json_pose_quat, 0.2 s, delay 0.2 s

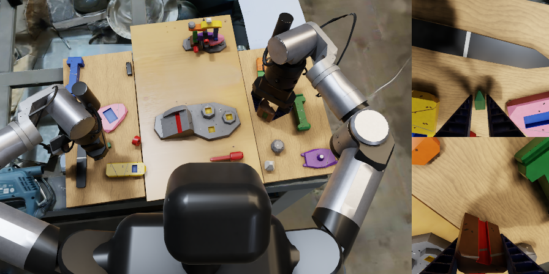R 424 -198 37, -16 9 -98, -53 -85 1, 54. L 335 275 15, 1 -2 -100, 95 30 0, 22. Camera -9 -1 1063, 33 -2 -94, -2 -100 1
{"right": {"position": [0.424, -0.198, 0.037], "rotation": [0.022, -0.958, 0.273, 0.088], "gripper": 0.054}, "left": {"position": [0.335, 0.275, 0.015], "rotation": [0.009, 0.591, 0.807, -0.005], "gripper": 0.022}}

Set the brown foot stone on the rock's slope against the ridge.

{"right": {"position": [0.391, -0.143, 0.085], "rotation": [0.054, -0.942, 0.326, 0.065], "gripper": 0.044}, "left": {"position": [0.336, 0.276, 0.034], "rotation": [0.010, 0.588, 0.809, -0.006], "gripper": 0.021}}
